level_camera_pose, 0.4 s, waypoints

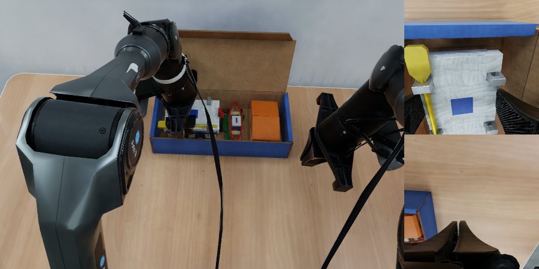R 182 548 318, -27 96 4, -1 4 -100, 4. L -28 599 455, 19 97 14, 3 -15 99, 73. Camera 655, 0 83 56, 100 0 0
R545637330473596504499504400004 L493650364519597514503485599073

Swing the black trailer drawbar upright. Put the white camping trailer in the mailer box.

L494652363520597513503486599032
